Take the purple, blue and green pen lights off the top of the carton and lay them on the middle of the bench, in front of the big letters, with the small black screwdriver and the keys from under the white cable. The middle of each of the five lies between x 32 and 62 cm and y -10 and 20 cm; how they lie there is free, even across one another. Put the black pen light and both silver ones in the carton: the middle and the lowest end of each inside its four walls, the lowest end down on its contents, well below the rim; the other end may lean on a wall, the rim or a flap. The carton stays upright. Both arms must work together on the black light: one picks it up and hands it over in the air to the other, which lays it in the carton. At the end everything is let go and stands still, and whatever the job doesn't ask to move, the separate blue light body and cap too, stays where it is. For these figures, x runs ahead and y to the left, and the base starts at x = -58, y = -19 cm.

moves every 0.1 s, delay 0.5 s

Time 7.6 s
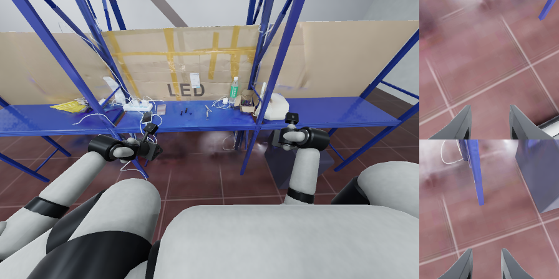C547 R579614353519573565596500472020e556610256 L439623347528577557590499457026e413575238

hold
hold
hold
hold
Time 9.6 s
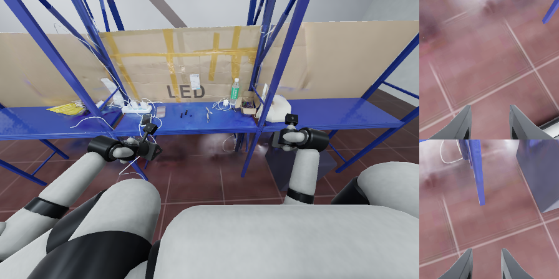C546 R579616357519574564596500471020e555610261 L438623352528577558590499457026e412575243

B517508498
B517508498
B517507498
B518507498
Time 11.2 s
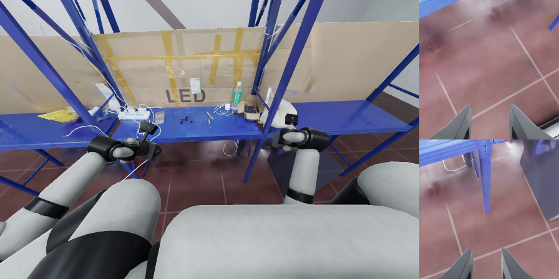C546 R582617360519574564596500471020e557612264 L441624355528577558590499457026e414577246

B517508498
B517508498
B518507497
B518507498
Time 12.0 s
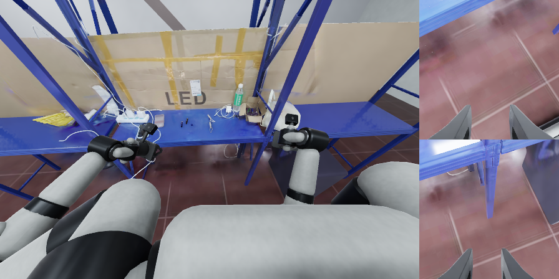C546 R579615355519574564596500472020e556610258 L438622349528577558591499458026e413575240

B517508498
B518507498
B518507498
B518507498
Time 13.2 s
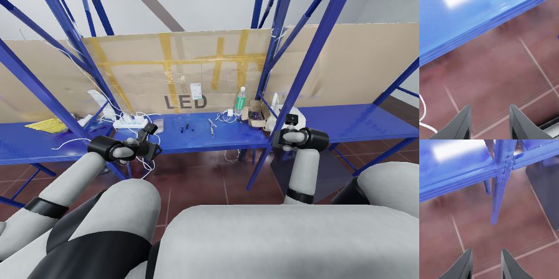C546 R580614357519574564596500472020e556609261 L439621352528577558591499457026e413574243

B517507498
B517508498
B517508498
B518508498
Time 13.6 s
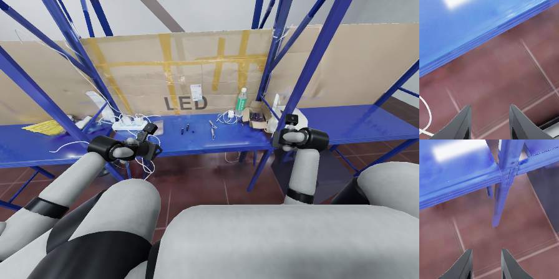C546 R581613356519574564596500471020e556608260 L440620351528577558590499457026e413573242

B518508498
B518507498
B517507498
B517507497
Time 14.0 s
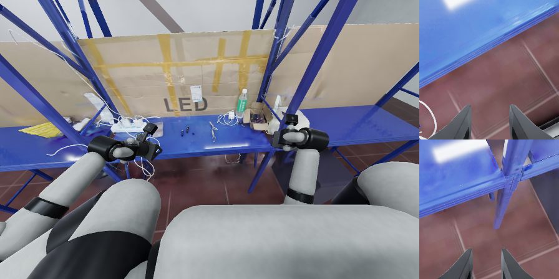C545 R582608357519574564596500472020e558603260 L441615351528577558591499458026e415567242

B517508497
B517508498
B518508498
B518508498
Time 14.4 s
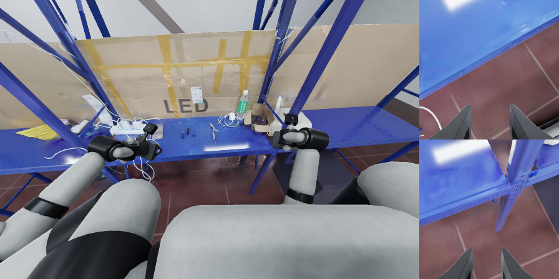C545 R582614357519574564596500471020e558608261 L441621353528577558590499457026e414573243

B518508498
B517508498
B517508498
B517507498
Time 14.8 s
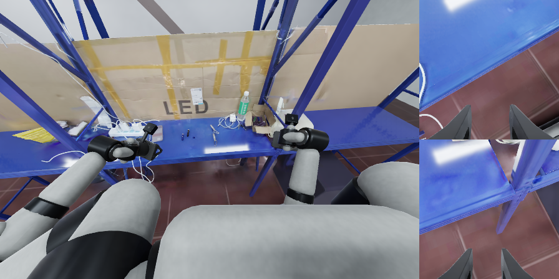C546 R578613357519574564596500472020e554607261 L437620352528577558591499458026e411572242

B517507498
B517507497
B517508498
B518508498
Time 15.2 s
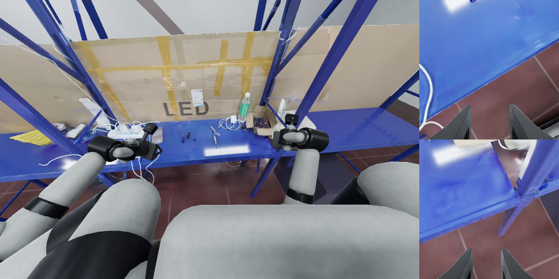C546 R580613359518574565596500473020e558608261 L439621350527577558591499459026e415573241

B518508498
B518508498
B518508498
B517507497
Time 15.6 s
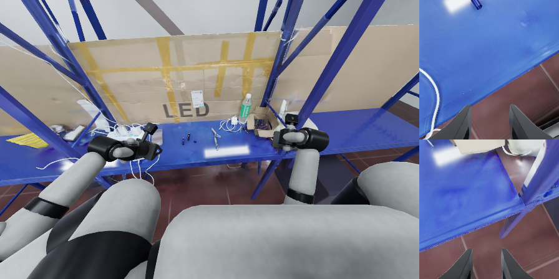C546 R581616356519574564596500471020e556611259 L440624351528577558590499457026e413576241

B517507497
B517507498
B517508498
B517508498
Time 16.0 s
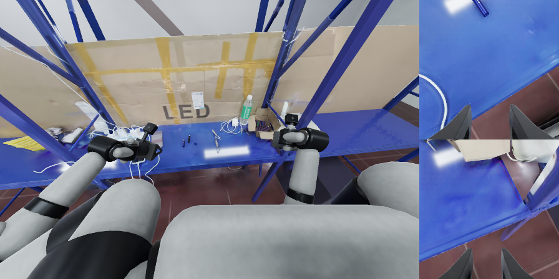C546 R585614352519574564596500471020e560609255 L444621347528577558590499457026e417573238

B518508498
B518508498
B518508498
B517508498
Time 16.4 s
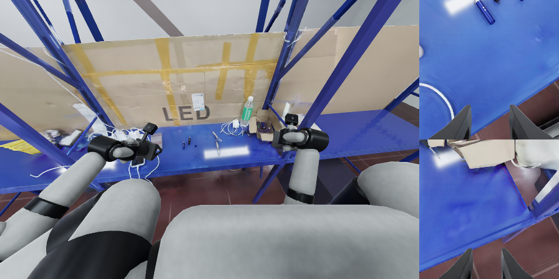C546 R581614357518574564596500473020e558609260 L440621350527577558591499458026e415573241

B517508498
B517507497
B517507497
B518507498
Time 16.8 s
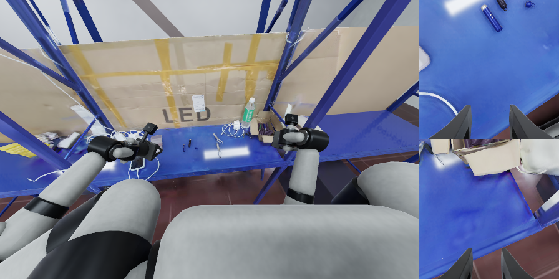C546 R582613358519574564596500472020e558608262 L441620353528577558591499458026e415572243

B518508498
B518508498
B517508498
B517508498
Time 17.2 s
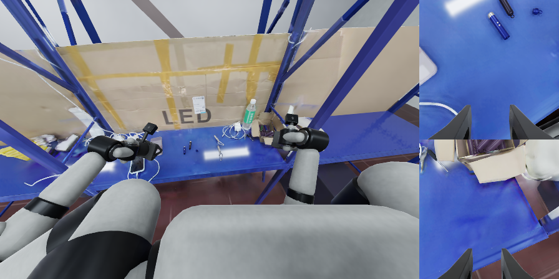C545 R580614358519574564596500472020e557608261 L439621352528577558591499458026e414573243

B517508498
B517508498
B518507498
B518507498
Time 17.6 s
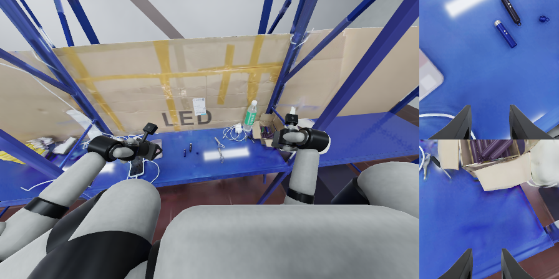C545 R581610356520574564596500471020e556604260 L440617352528577558590499457026e413569243

B518507498
B517508497
B517508497
B517508498
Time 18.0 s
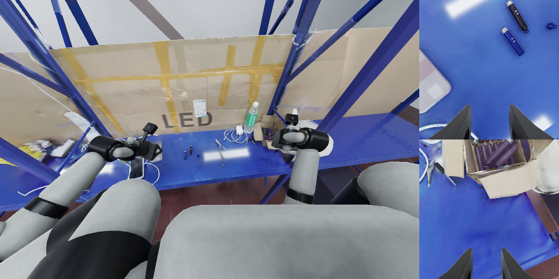C547 R580613352520574564596500470020e555608255 L439620348529577558590499456026e411572239

B517508498
B517508498
B517508498
B518507498
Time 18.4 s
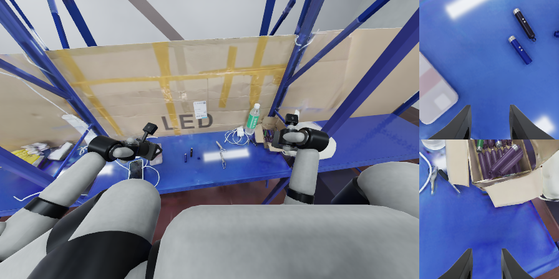C546 R580614357520574564596500471020e555609261 L439622353528577558590499457026e412574244

B518507498
B518507498
B517508497
B517508497
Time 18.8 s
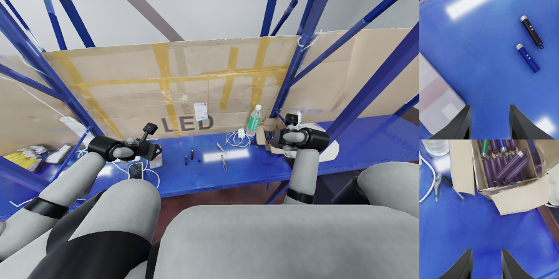C546 R580615356518574564596500473020e557610259 L439622349527577558591499458026e414574240

B517508498
B517508498
B518508498
B518508498
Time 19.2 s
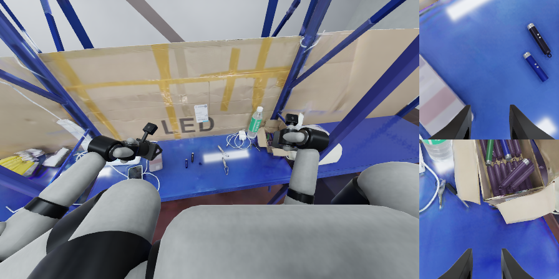C546 R580614356519574564596500471020e556608259 L439621351528577558590499457026e413573242

B518508498
B517507498
B517507498
B517507498
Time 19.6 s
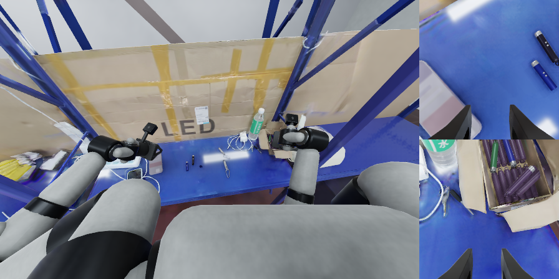C546 R579613357518574564596500473020e555608260 L438620350527577558591499458026e413572241

B517508498
B517508497
B518508497
B518508498
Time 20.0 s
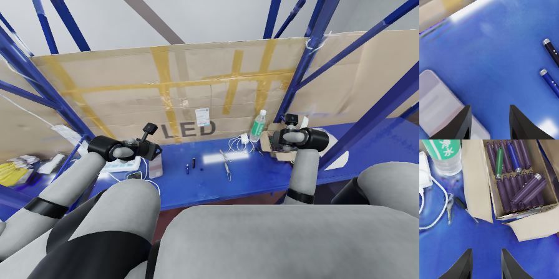C546 R581614358519574564596500472020e557609261 L440622351527577558591499458026e415574242

B518508498
B517508498
B517508498
B512506498
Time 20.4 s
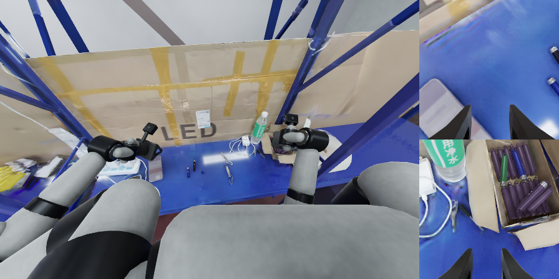C546 R581615356519574564596500472020e557610259 L440622350528577558591499458026e414575240

B508504499
hold
hold
hold
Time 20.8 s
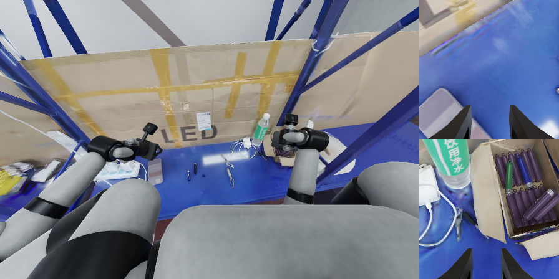C546 R581613355519574564596500471020e557608258 L440621349528577558590499457026e414573240

hold
hold
R507507507499497499511
R514515514498494499511
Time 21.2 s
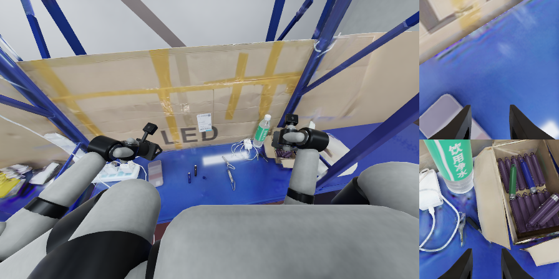C546 R581614356518574564596500472020e558609259 L440621349527577558591499458026e415574240

R520519518497493498506
R519515520498493498500
R518515521498493498500e525490510
R520516520496493498500e524488512
R520516520495494498500
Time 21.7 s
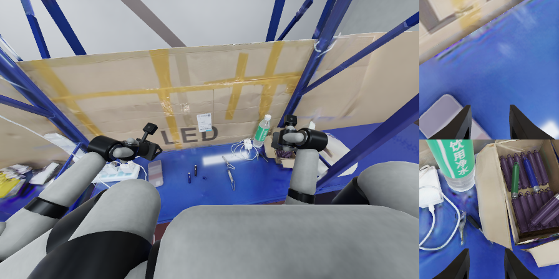C546 R582618357517576563597500475027e561609259 L440621349527577558591499458026e415574240

R519514522494494498500
R519513523493495498500
R517511522493495499500
R513503516496497499500
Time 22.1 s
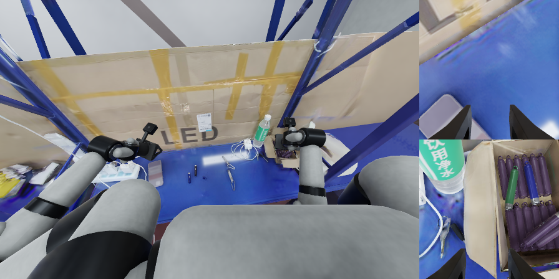C546 R589627364511579560599497485030e572606262 L440621349527577558591499458026e415574240

R510502513497498499494
R508505512497497499494
R508506511496498499500
R509502510497499499500
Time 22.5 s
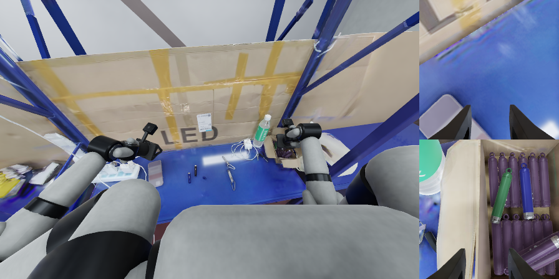C546 R596636372508585552600496493030e581599270 L440621349527577558591499458026e415574240

R506499510e509486510
R504499508e508489505
R505501505500499499500
R504503505
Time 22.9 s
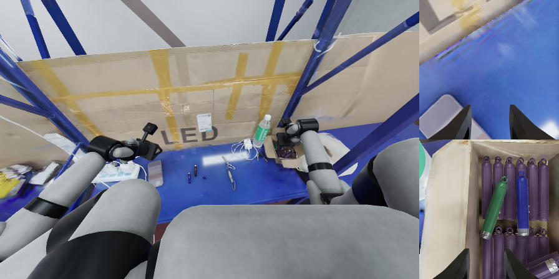C546 R599640376506589546600495496024e585593276 L440621349527577558591499458026e415574240

R502502506
R502502506
R501499504
R501497502
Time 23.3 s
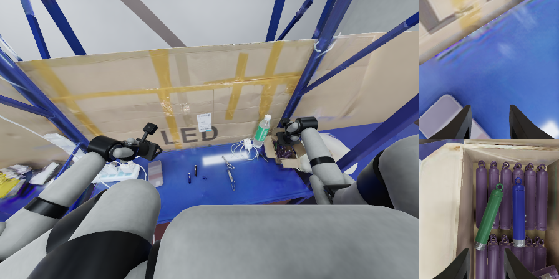C546 R601642379506590544600495498024e587589280 L440621349527577558591499458026e415574240

R500496502
R500497502
R500497502
R500497502
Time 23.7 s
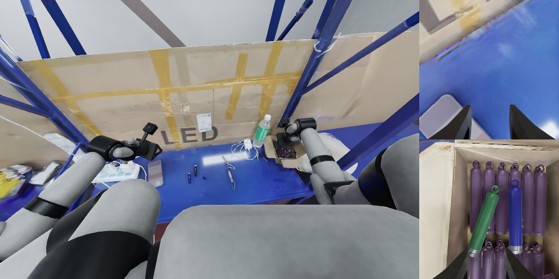C546 R602644380506590543600494498024e588588281 L440621349527577558591499458026e415574240

R500497502
R500497502
R500497501
R500498501
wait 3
R501508505
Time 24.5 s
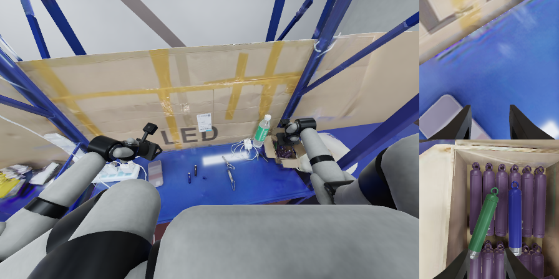C546 R602644380506590544600494498024e588588282 L440621349527577558591499458026e415574240

R501518509
R500522509
R498519510
R498512510
R498508508
R498506505
R499504502
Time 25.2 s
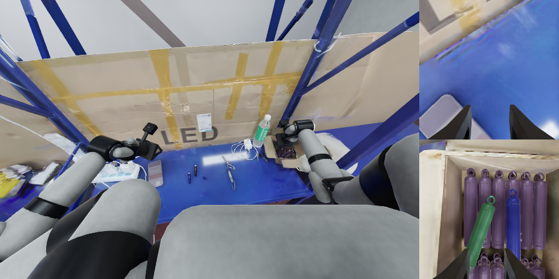C546 R603649383506589544600494498024e587586284 L440621349527577558591499458026e415574240

R499502501
hold
R499499501500499500476
R499500500500499500476
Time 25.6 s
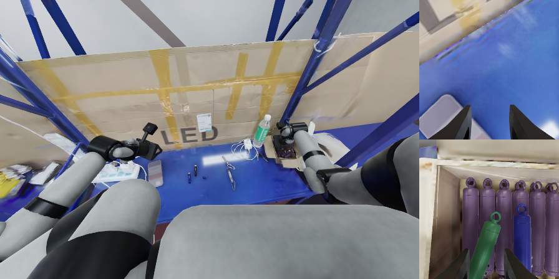C546 R603655386506589544600494498024e584584288 L440621349527577558591499458026e415574240

R500500499500500500490
R500500499500500500490
R501499499500500500490
R500496499
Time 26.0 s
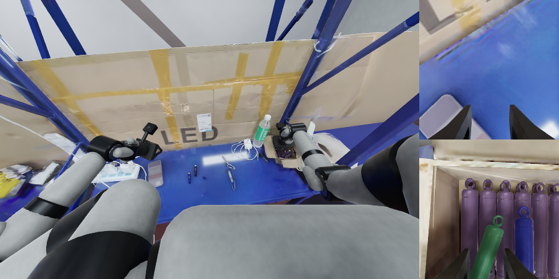C546 R603656386506589544600494498018e583583290 L440621349527577558591499458026e415574240

R500493498
R499485495
R500481490
R501477488501501499490
R501475487
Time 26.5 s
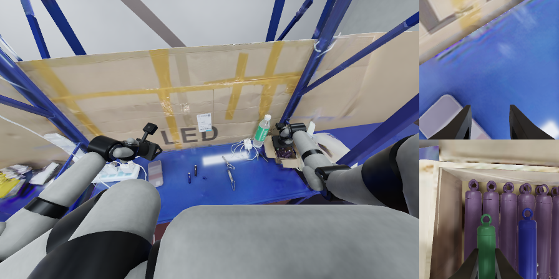C546 R602655387506589545600494499011e584583289 L440621349527577558591499458026e415574240

R502487489
R502497494
R502502495
R502502496
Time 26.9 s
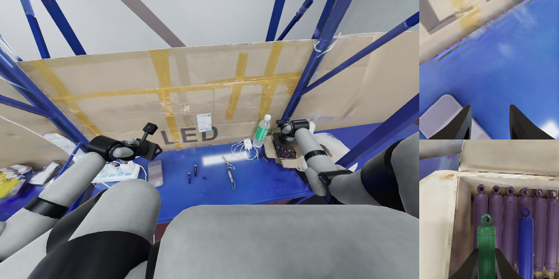C546 R601648386505588546600494500011e585585286 L440621349527577558591499458026e415574240

R502502496
R501501496
R501501497
R501500498
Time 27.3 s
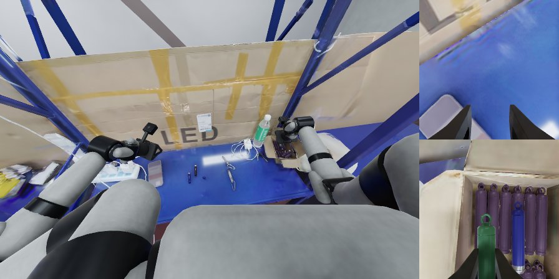C546 R601643384506588548600494499011e587587283 L440621349527577558591499458026e415574240

R501498500
R501498500
R500498500
R500498500
hold
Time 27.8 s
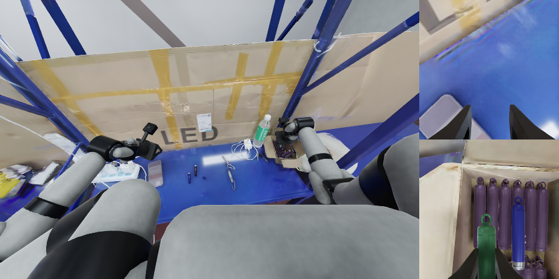C546 R601643383506588547600494499011e587588282 L440621349527577558591499458026e415574240

R489496492502497500490
R478494485503493500490
R471497480502491501490
R471500478501491500490
R469498480501491500490
R469497481501491500490
R469498483501491500490
R469499483500491500490
